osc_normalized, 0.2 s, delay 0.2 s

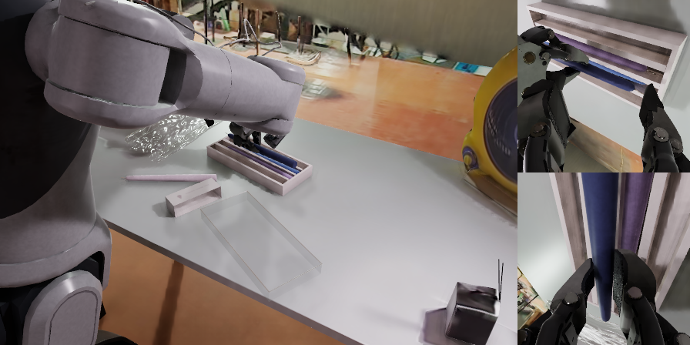R 531 -25 61, 42 -4 -91, -90 9 -42, 17. L 503 82 121, -6 -59 -81, 7 80 -59, 62. Camera -254 -623 665, 66 49 -57, 60 -80 0

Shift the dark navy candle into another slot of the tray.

[0.072, -0.003, -0.037, 0.000, 0.000, 0.000, 1.00, 0.000, 0.000, 0.000, 0.000, 0.000, 0.000, 0.00]
